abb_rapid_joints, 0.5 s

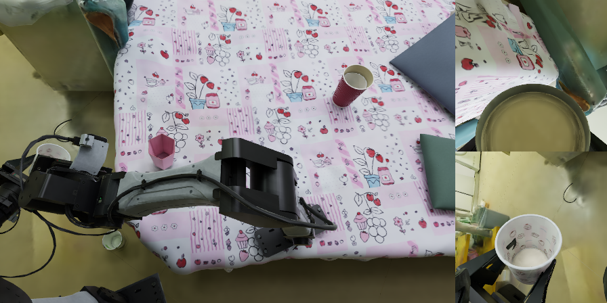R joints 65 117 83 -3 35 81, 317 224 601, 79 35 -50, -17 -66 -74, 97. L joints 31 95 44 -4 56 -100, 362 285 545, 70 -54 -46, 71 55 44, 59. Camera 5 19 1161, 35 -23 -91, -39 -92 8
T_ROB_R: MoveAbsJ [65.4,116.9,82.9,-3.3,34.9,81.2], vmax, fine, tool0;
T_ROB_R: g_MoveTo 97.4;
T_ROB_L: MoveAbsJ [31.1,95.4,43.5,-3.7,55.6,-100.4], vmax, fine, tool0;
T_ROB_L: g_MoveTo 58.6;

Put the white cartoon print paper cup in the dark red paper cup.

T_ROB_R: MoveAbsJ [64.6,118.5,84.4,-2.6,34.6,80.0], vmax, fine, tool0;
T_ROB_R: g_MoveTo 97.5;
T_ROB_L: g_MoveTo 57.4;
